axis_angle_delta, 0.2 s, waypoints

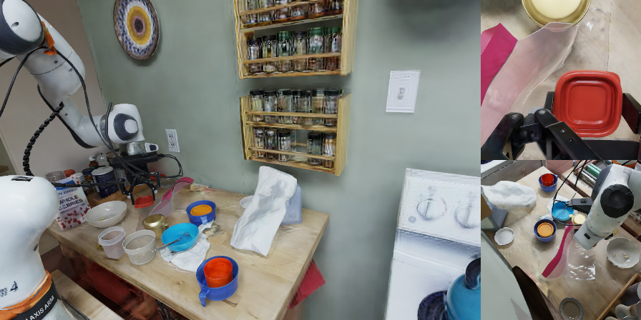R 426 173 85, -16 -17 -97, -73 68 0, 69. Camera -69 -608 546, 77 53 -37, 54 -84 -8

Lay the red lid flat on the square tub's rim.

position: -6.5 -2.4 2.4; rotation: -0.02 0.03 -1.00 16.8; gripper: 3.0
